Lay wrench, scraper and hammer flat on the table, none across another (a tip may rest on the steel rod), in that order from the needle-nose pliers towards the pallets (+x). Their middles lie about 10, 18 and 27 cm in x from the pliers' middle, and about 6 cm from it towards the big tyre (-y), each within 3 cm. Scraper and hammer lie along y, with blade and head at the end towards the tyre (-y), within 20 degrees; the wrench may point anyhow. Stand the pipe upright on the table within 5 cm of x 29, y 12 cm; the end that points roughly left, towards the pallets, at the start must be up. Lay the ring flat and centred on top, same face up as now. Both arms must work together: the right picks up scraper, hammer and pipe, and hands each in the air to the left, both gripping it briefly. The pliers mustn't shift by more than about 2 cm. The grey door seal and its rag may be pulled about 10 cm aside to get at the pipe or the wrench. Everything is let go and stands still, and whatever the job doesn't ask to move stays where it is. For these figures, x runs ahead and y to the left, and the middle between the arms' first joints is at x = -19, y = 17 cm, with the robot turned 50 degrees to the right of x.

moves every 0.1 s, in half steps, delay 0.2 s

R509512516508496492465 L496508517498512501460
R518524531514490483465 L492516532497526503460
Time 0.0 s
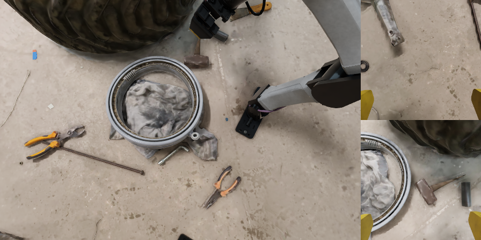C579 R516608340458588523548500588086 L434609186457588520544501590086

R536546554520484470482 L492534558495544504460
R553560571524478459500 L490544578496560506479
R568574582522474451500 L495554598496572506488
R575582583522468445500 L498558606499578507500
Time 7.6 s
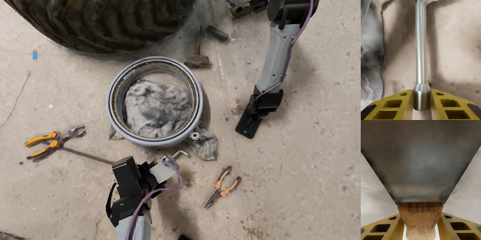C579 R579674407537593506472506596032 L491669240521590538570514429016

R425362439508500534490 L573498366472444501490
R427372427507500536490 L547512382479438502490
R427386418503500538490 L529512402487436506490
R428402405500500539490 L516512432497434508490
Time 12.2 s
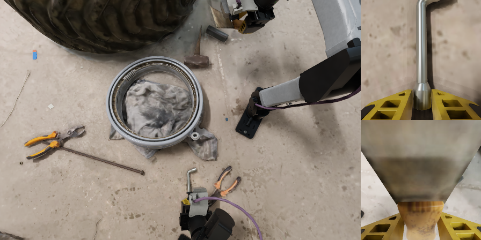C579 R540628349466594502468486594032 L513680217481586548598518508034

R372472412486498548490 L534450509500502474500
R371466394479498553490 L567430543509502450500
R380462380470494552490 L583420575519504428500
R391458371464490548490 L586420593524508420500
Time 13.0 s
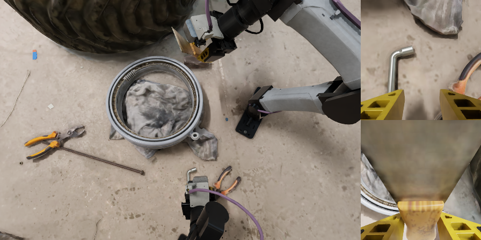C579 R510620316436573477458492590032 L523664233514578560596475510034

R486448336441468525490 L524334605578544449500
R501446336441464519490 L511322591585548459500
R518450355445464513490 L493318569591550474500
R529456372451464508490 L481320547594552485500
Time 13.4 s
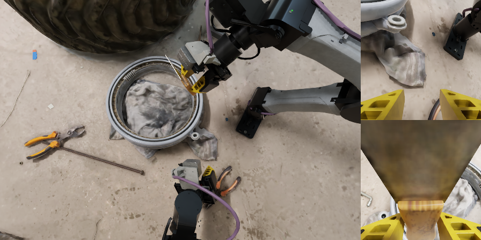C579 R507614289435556448443508581032 L521648250537552577586450492034

R531464401460470504490 L479338522589548499500
R530472419467472504490 L480356504580546509500
R524478444475480502490 L487382490566540513500
R518484457482484503490 L491404484557536515500
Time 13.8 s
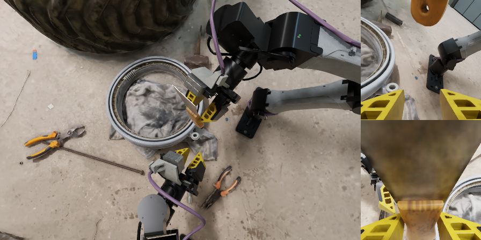C579 R512609272445543428429523567032 L512630257549520585581453464034

R512488473488490503490 L499428483543530514500
R509492481492492506490 L504444483534524513500
R504496489493494505490 L507456486524520511500
R502498490496496506490 L507464491519516509500
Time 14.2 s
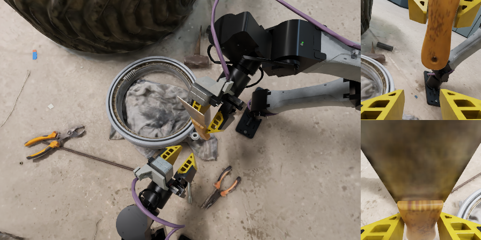C579 R515607267450538423426528562032 L509622256556506583579465450034

R501496493496496506490 L508470492514514507500
R501498493498496505490 L507474495511512506500
R502498495498496505490 L507476495511510506500
R502498495498496505490 L507478495511510504500
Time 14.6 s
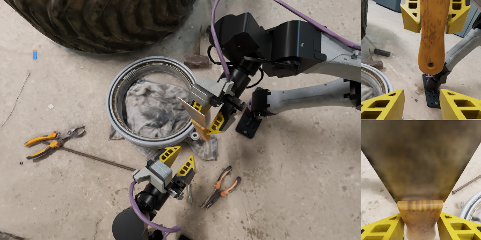C579 R515607267450538422426528561032 L509620256558504582578468446034

R502498495498496505490 L507478495509510505500
R500498496 L507480495509510505500
R501498497 L507482495508508503500
L506490498505506502500
